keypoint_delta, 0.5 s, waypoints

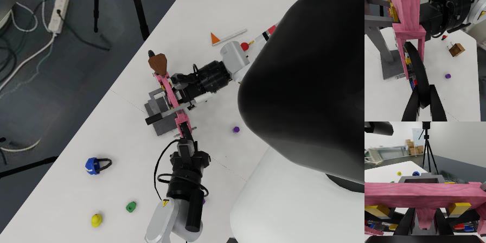R -33 756 197, -86 34 -39, -40 4 92, 32. L 33 766 43, 16 49 86, 95 -31 0, 16. Camera 928, 0 99 16, 100 0 0

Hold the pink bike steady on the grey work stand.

R500500500487501530512499472 L500500500485505500515495500
